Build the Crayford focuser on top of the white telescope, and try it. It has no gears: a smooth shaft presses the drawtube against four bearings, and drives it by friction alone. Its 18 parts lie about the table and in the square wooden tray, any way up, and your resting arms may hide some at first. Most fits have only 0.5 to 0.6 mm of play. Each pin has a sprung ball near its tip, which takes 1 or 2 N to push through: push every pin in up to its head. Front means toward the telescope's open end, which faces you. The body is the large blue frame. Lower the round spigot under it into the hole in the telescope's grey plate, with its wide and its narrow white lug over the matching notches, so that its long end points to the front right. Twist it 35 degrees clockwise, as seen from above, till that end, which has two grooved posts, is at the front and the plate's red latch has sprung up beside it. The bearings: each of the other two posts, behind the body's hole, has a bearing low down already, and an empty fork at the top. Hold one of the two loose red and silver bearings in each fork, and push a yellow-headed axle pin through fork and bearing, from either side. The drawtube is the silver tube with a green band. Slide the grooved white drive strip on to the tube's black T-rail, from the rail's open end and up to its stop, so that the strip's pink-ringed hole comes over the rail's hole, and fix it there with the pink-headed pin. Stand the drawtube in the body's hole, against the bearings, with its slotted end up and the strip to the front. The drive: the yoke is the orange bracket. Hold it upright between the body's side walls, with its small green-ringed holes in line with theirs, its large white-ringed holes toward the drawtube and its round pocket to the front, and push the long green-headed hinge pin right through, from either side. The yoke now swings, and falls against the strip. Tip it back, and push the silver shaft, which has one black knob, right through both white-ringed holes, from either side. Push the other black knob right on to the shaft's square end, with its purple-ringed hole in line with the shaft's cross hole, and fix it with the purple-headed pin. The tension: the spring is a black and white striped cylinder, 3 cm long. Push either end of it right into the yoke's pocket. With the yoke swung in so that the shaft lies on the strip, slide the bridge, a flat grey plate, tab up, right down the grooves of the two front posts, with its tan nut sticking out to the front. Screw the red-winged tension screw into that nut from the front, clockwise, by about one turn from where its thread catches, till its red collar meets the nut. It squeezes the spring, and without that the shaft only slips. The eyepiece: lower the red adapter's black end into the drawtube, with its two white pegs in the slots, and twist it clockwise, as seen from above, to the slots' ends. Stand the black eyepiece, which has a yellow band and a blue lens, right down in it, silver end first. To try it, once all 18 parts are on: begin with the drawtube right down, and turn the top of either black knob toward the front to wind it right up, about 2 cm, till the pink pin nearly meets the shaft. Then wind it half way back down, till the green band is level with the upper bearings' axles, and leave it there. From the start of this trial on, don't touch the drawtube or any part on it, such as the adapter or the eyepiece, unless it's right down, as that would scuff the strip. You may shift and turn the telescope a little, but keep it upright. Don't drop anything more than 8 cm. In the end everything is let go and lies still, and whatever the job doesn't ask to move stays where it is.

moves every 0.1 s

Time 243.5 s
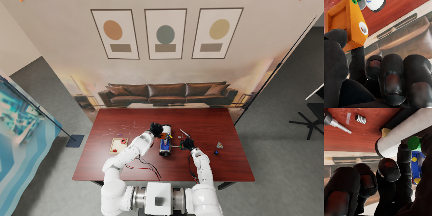C550 R532788376436576500500500400012e569764258 L491723373540591507515485598014e408745320

L496473500e494480515
L503510504e486497495
L503538504
L501528502
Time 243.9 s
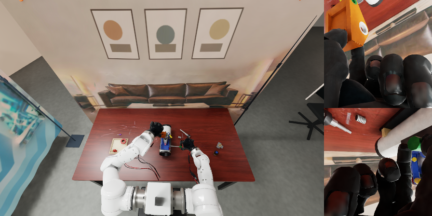C550 R532788376436576500500500400012e569764258 L492725374541590510515482597014e406743321

L502528502498499501500
L504532504
L505541503
L502528501
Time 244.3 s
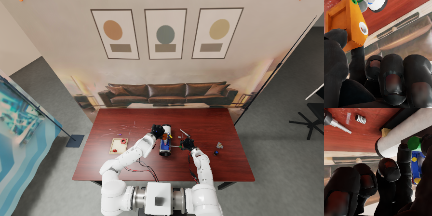C550 R532788376436576500500500400012e569764258 L494736376541591510515482597014e404747315

L502528501
L503532504
L504542503
L501528501
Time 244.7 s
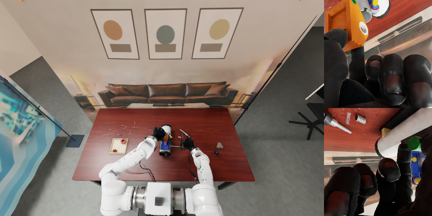C550 R532788376436576500500500400012e569764258 L495747377541591510514482597014e403751310

L502527501
L503530503
L502536502
L501526501
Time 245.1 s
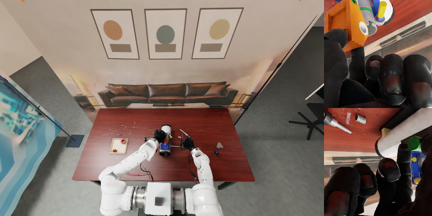C550 R532788376436576500500500400012e569764258 L497757378541591510515482597014e403753306

L500521501
L500518501
L500518500
L499512500
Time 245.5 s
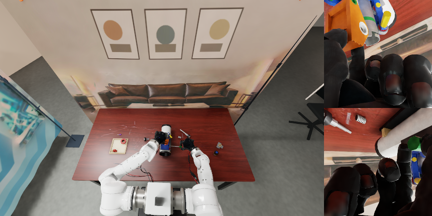C550 R532788376436576500500500400012e569764258 L498763379541591510514483597014e403755304

L499510500
L499509500
L499511500
L499510500
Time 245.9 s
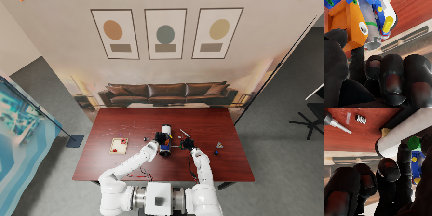C550 R532788376436576500500500400012e569764258 L498766379541591510514483597014e403755303

L499510500
L499509501
L499507500
L499503500
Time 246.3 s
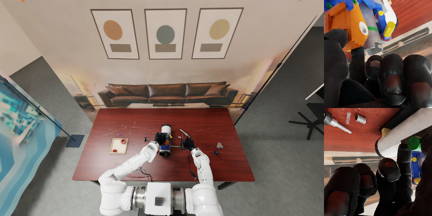C550 R532788376436576500500500400012e569764258 L498769379541591510514483597014e403756302

hold
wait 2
L499504500
L499506500
L499508500499499499500
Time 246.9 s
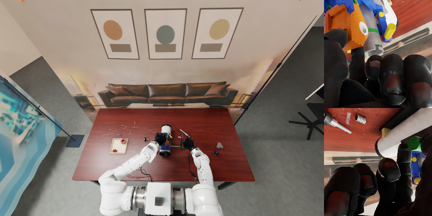C550 R532788376436576500500500400012e569764258 L498770379541591510514483598014e403756301

L498508501
L500506500
L501503500
L502501500
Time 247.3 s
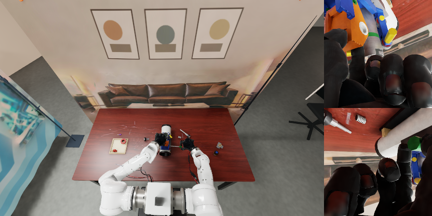C550 R532788376436576500500500400012e569764258 L498772379542590510513483598014e403756300

L503502499
L501502500500500497500
L499503500500500495500
L496505500499500495500
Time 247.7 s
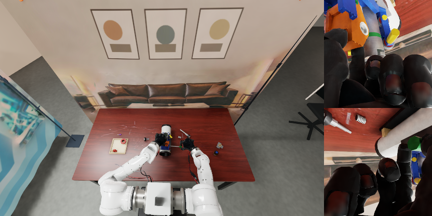C550 R532788376436576500500500400012e569764258 L498772379546588510513483598013e402757299

L496506499499500496500
L497504499
L498503500
L498502500
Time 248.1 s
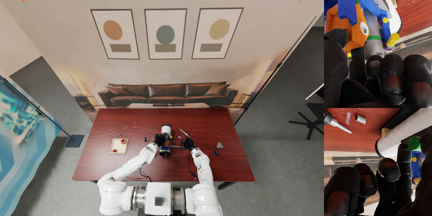C550 R532788376436576500500500400012e569764258 L498773379548587509513483598013e401757297

L498501500
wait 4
L499502501500499498500
L499503501499499497500
L498504500499498496500
L499503501499498496500
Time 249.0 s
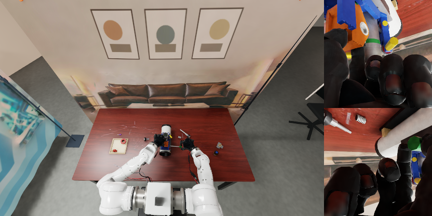C550 R532788376436576500500500400012e569764258 L497775379552585509510484598013e401757295

L499503501499499497500
L499502501499499497500
L500501502
L500502502
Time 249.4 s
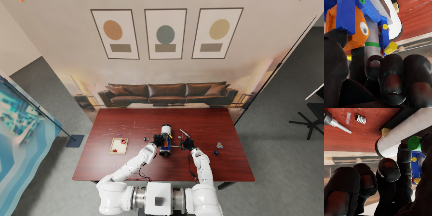C550 R532788376436576500500500400012e569764258 L497776379554584508509485598013e401758294

L501501502
hold
hold
L501499501
L501498501
L501498501
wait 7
L500499501
hold
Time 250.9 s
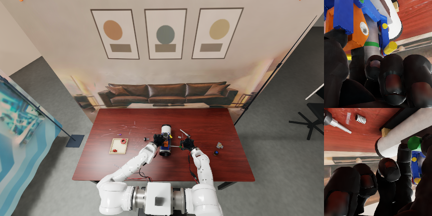C550 R532788376436576500500500400012e569764258 L497776380554584508508485598013e401758294

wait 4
R498500500
R495500501500499500500
R493501502
R493501502500499499500
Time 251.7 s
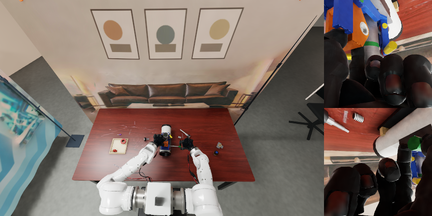C550 R530788376436577500501500400012e568764259 L497776380554584508509485598013e401758294

R496502501
hold
hold
hold
R501502501499500499500
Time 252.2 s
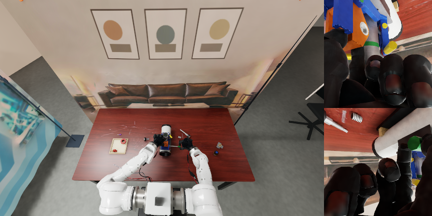C550 R529788377436577499502500400012e568764259 L497776380554584508509485598013e401758294

R502502502
R502501502
hold
hold
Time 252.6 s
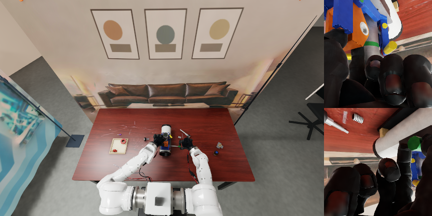C550 R530788377437577499501500400012e568764260 L497776380554584508509485598013e401758294

hold
R498500499499499499500
R496500499
R494498500
R494499500
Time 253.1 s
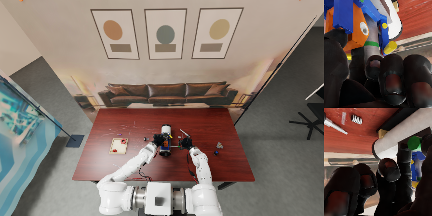C550 R529789377437578498502498400012e568764260 L497776380554584508508485598013e401758294

R494499500
R492499500
R490498500
R488498499
